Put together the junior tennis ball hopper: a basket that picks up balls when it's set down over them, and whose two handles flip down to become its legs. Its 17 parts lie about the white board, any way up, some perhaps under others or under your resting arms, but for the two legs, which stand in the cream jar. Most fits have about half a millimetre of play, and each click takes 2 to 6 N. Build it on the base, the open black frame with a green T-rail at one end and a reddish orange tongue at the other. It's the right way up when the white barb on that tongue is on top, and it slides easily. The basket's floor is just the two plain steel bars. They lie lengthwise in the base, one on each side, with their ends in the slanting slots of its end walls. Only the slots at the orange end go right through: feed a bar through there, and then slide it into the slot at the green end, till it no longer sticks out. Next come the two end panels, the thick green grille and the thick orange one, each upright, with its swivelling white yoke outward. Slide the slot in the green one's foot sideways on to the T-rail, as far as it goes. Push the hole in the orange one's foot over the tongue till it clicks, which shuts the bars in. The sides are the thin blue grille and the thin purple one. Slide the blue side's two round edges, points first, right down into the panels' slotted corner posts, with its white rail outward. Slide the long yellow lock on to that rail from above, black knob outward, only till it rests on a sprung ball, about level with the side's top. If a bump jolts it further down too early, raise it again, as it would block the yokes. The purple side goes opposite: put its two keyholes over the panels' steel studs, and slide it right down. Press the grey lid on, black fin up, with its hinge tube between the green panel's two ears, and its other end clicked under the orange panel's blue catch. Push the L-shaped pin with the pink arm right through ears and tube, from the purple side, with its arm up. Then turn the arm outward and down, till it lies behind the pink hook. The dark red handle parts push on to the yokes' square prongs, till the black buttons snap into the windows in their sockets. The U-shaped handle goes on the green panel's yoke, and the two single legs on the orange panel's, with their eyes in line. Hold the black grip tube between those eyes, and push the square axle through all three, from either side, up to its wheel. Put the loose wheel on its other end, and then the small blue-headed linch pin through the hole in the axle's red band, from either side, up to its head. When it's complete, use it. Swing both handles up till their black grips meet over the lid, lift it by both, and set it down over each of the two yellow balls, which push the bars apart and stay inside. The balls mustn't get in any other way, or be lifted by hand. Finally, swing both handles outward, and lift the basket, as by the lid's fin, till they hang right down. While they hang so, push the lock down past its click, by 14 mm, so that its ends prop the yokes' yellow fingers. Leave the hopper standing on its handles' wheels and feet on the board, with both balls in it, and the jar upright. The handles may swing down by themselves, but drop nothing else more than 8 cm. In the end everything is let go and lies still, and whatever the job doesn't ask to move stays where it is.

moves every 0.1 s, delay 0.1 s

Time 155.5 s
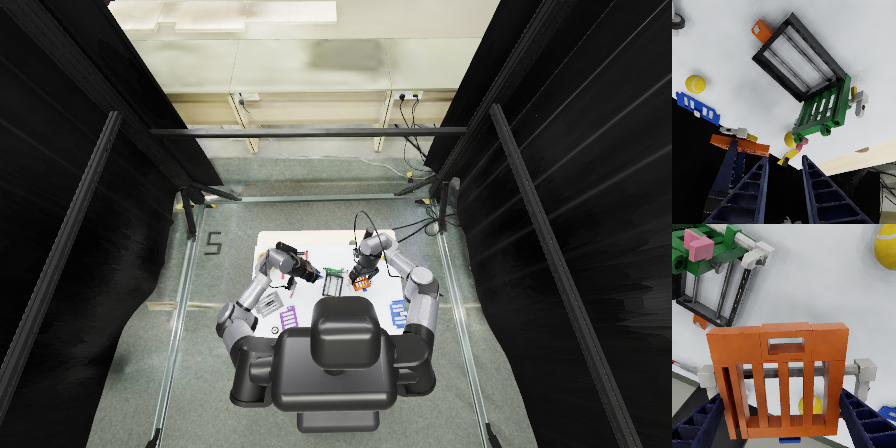C566 R532832321479593468591530527086e576739298 L486816325554584496450536578029e413759270

R478492497495509502490 L498495494496491497500
R480492499496509502490 L498494494496491496500
R472488496494514501490 L498491492494485495500
R466486494493516502490 L498491489493484495500
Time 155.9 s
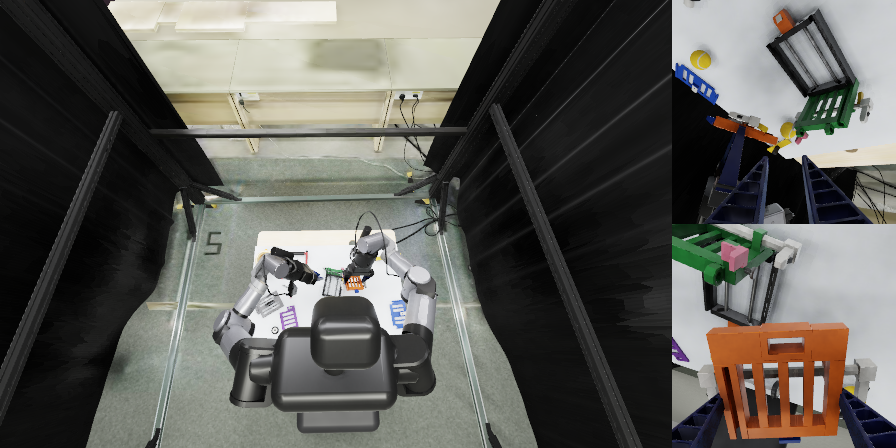C566 R523828319472589465594533508086e573739298 L486813323559580500439545565029e411761264

R468487495493515503490 L498491490494484495500e497510473
R471489495492515503490 L498492491494484495500e499510472
R471489495492516502490 L500492489493484494500
R474490496492516502490 L500492491494484494500
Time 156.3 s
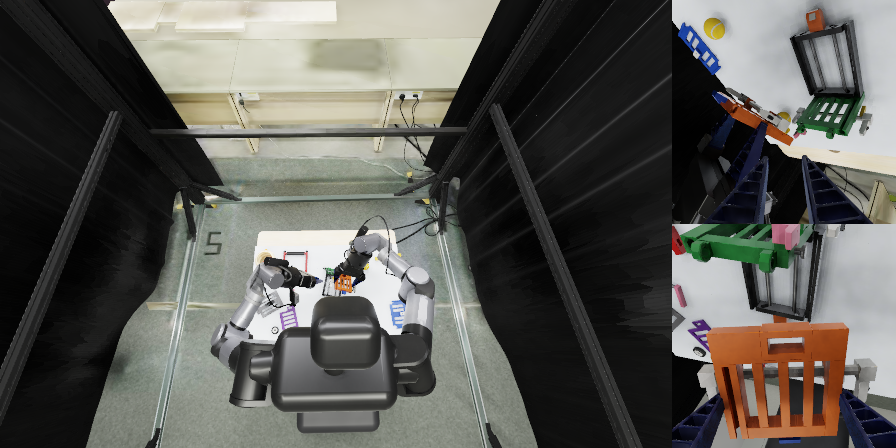C566 R512823317463585463593534485086e572740298 L486810319564576506431554547029e409764254

R477491496492516502490 L500493491494484495500
R481493497493516502490 L500494491493483495500
R484493497493516502490 L501494491493484494500
R489495497494512502490 L501495491494484494500
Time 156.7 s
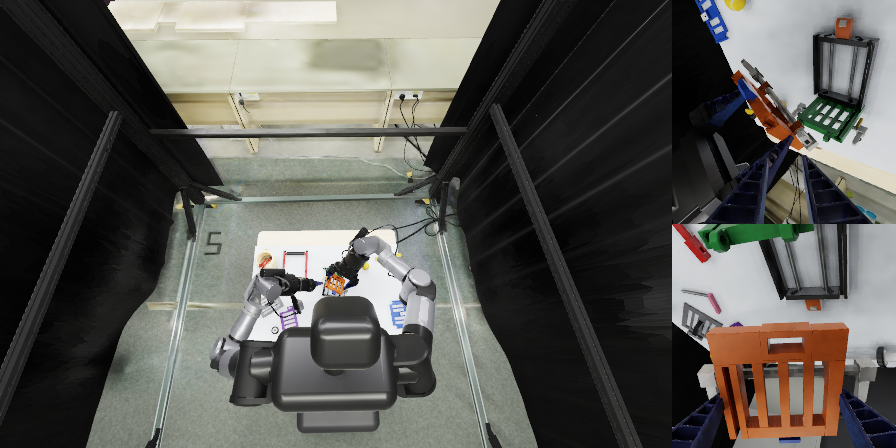C566 R501819315451580465584532456086e574742297 L486807315568571516427565520029e410767242

R492497498496508502490e505508493 L500495492494484495500
R496498500498505501490 L501496492493484494500
R498499499 L502497493493483494500
L502498493493483495500
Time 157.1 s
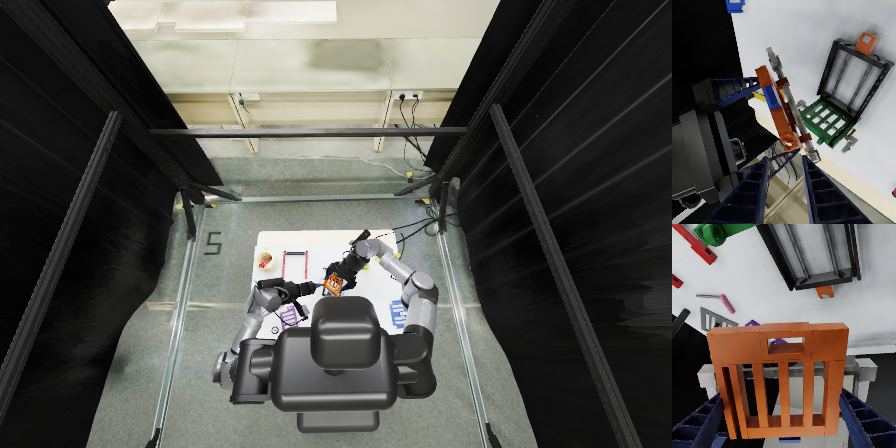C566 R499818315446577466578531445086e576744295 L486805312569568524430572499029e413769232

L502498493494484495500
L504500493494485495500
L506502493493485494500
L509506496496490496500e523504481
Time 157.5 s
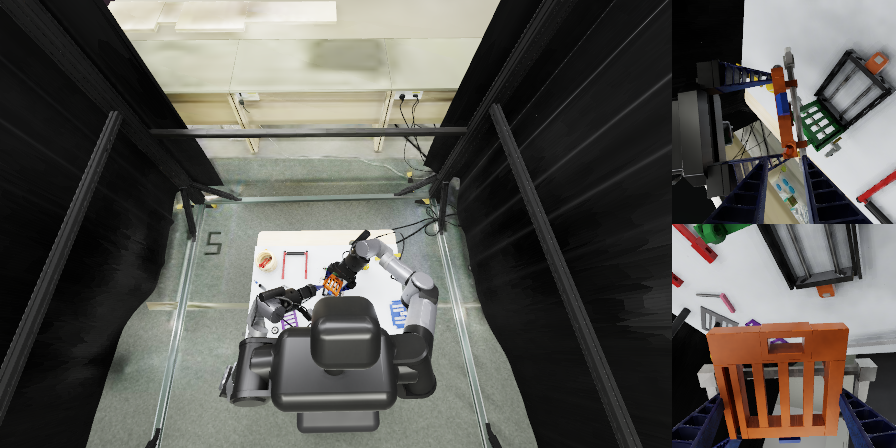C566 R499818315446577466578531445086e576744295 L488805309567565536440576473029e421770221

L509509498499496499500e517503490
L509508500499498499500
L507507500
L505505500499498499500
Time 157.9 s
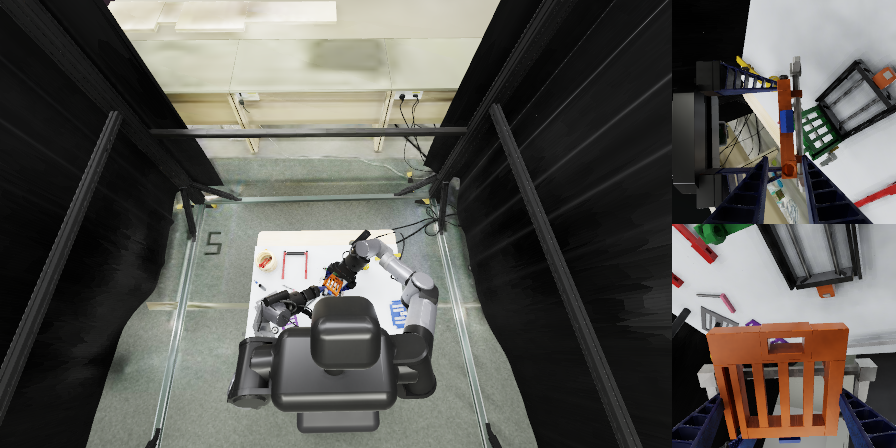C566 R499818315446577466578531445086e576744294 L491808309566564539445576467029e427771216

L503505501
L503505501
L503504502
L504503502e496501505
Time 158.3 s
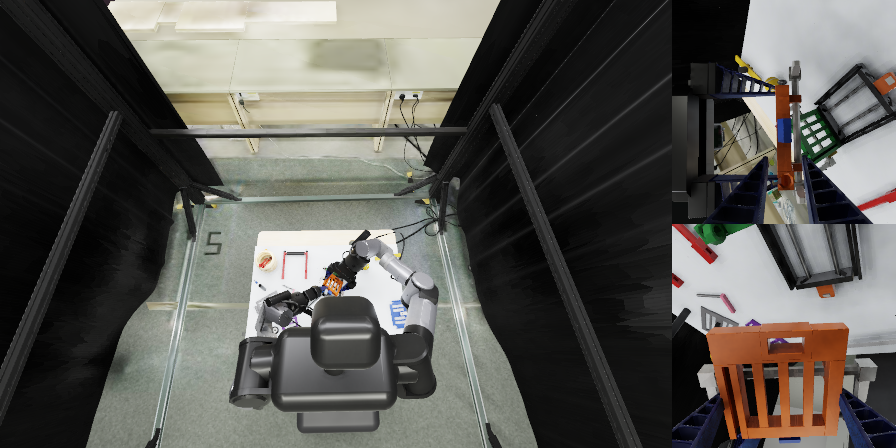C566 R499818315446577466578531445086e576744294 L493810309566564539446577465029e429772216

L504503503e496500505
L502503501
hold
hold
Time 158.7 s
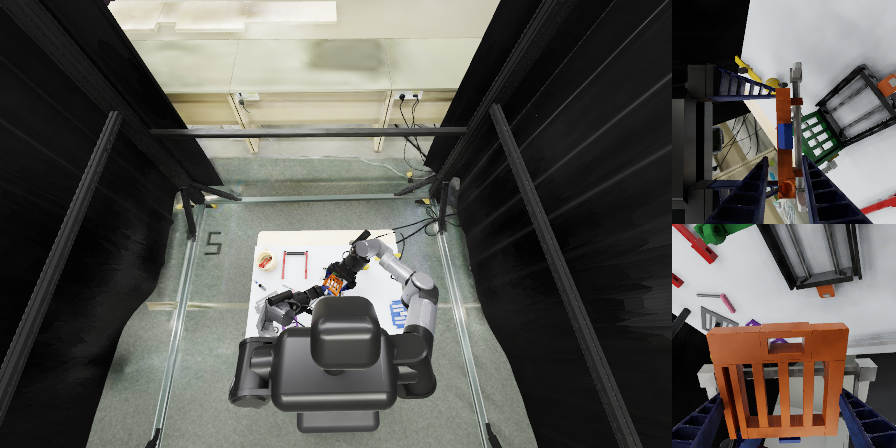C566 R499818315446577466578531445086e576744294 L494811310566564539446577465029e428772217

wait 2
L502502501
L503503502
L503502502
L503502502
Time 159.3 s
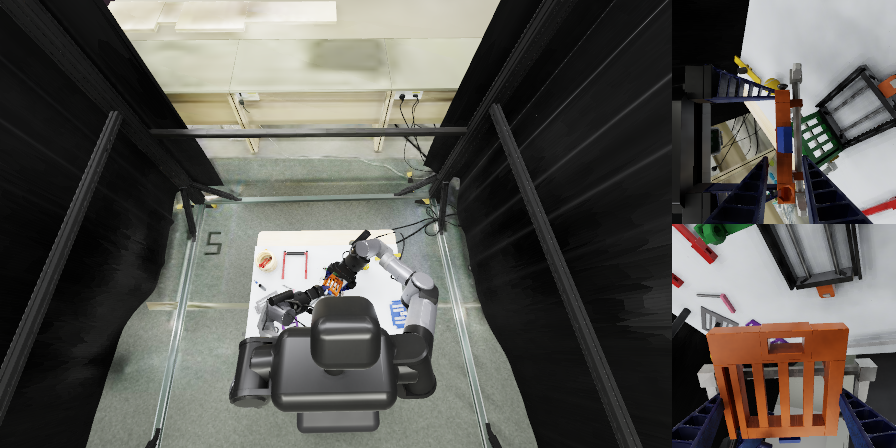C566 R499818315446577466578531445086e576744294 L495812310566564539446577465029e429772218

L503502502501501500500
L504503502
L503502501
L503502502
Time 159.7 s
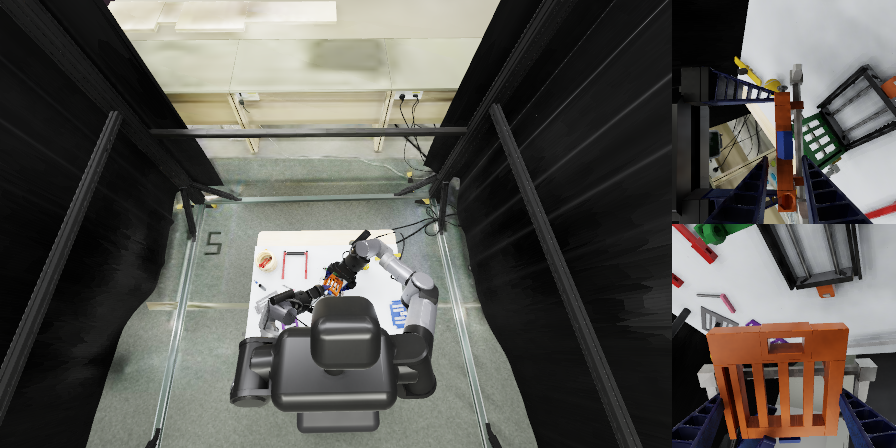C566 R499818315446577466578531445086e576744294 L496813311566564539446577466029e429773218

L503502503501500499500e496500503
L504503502e495499503
L502503500
L502502501
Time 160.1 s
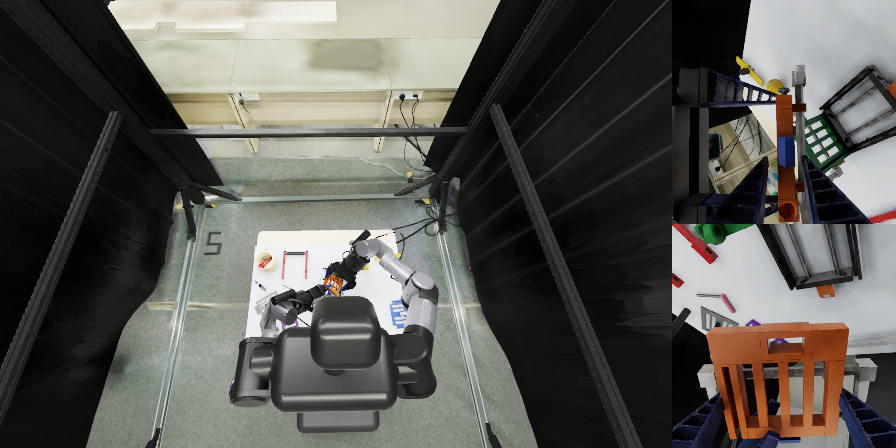C566 R499818315446577466578531445086e576744294 L497814312567563540446578467029e429773219

L502503502
L504504502
L503502501
L503502501
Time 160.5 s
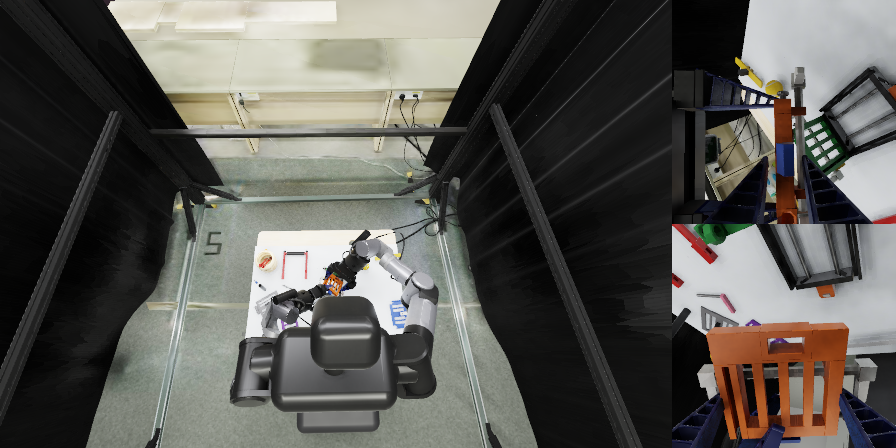C566 R499818315446577466578531445086e576744294 L498815312567563540446578467029e429773220

L503502502
L504503503
L502502502
L502502501
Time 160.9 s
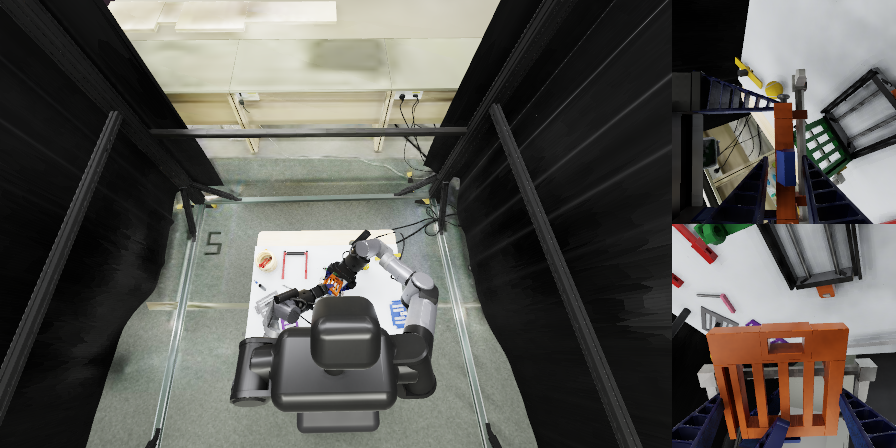C566 R499818315446577466578531445086e576744294 L499816313567563540446578467029e430773221

L503503502
L504502502
L503502502e497500504
L503502502e496500504
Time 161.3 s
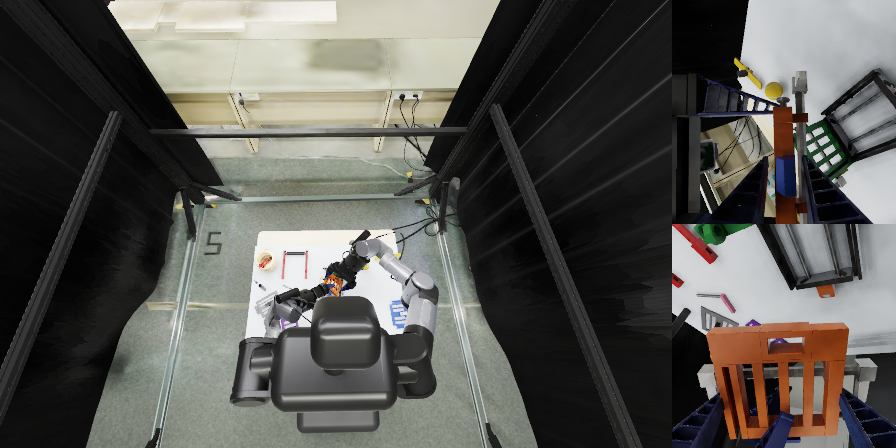C566 R499818315446577466578531445086e576744294 L501817314567563540446578467029e431774221

L500502501
hold
hold
hold
L500500500500500500472
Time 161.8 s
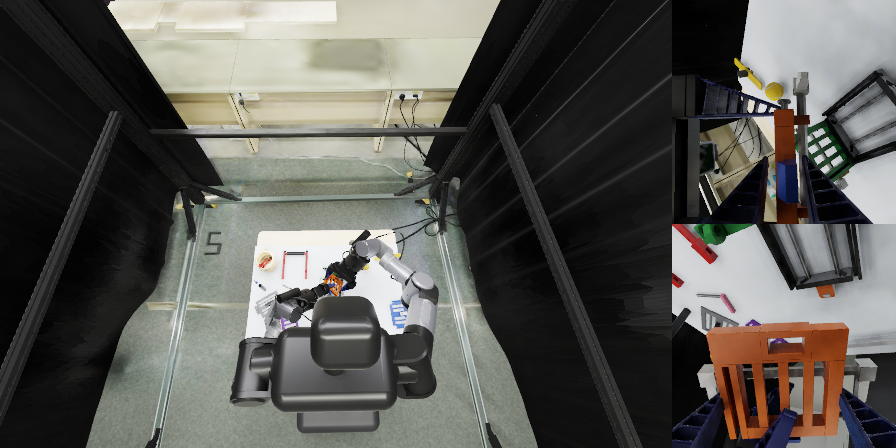C566 R499818315446577466578531445086e576744294 L501817314567563540446578467029e430774222

L500500500500500500472
L500500500500500500485
L500500500500500500490
L500500500500500500489
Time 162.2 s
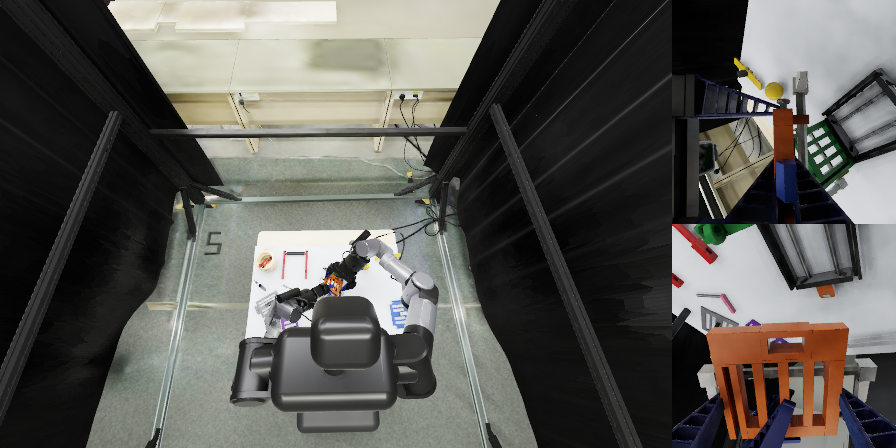C566 R499818315446577466578531445086e576744294 L501817314567563540446578467012e430774222

L500500500500500500489
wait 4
R500500500500500500515
R500500500500500500515
R500500500500500500513
hold
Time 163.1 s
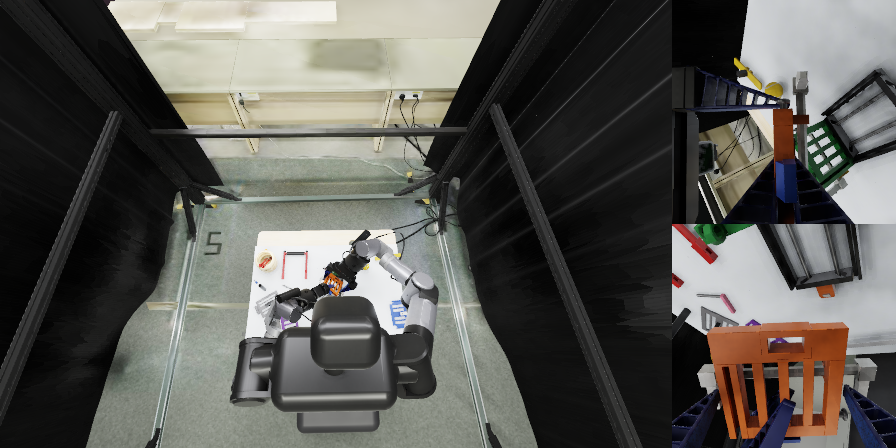C566 R499818315446577466578531445098e576744294 L501818314567563540446578467012e430774222

hold
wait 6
R506491504 L489499500
R513481508 L478499500
R514479510 L468499501
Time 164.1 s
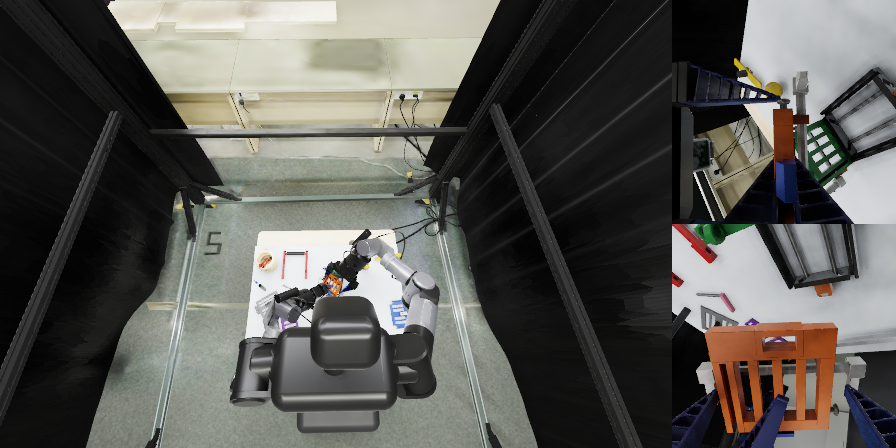C566 R500816316446577466578530445100e577744295 L498817314567563539446578467012e428773222

R511483507 L464499501
R509484506 L463498501
R505489505502498500487 L462498501e483491493
R502495504504496500487 L462498501e485491493
